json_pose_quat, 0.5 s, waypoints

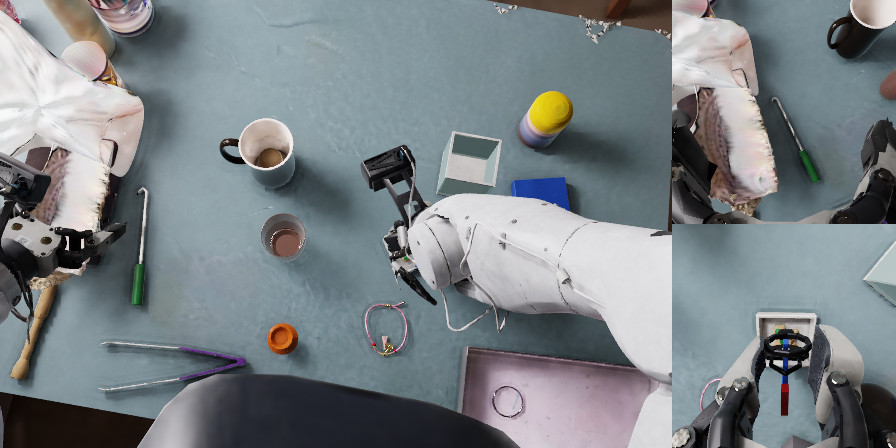R 431 -74 73, 28 19 -94, 56 -83 0, 35. L 354 353 221, 78 -21 -59, -26 -97 1, 120. Camera 189 -6 1039, 23 4 -97, 17 -99 0
{"right": {"position": [0.431, -0.074, 0.073], "rotation": [0.049, -0.942, -0.286, -0.166], "gripper": 0.035}, "left": {"position": [0.354, 0.353, 0.221], "rotation": [0.062, 0.884, -0.114, 0.450], "gripper": 0.120}}

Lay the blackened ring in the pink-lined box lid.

{"right": {"position": [0.446, -0.102, 0.133], "rotation": [0.054, -0.941, -0.287, -0.169], "gripper": 0.029}}
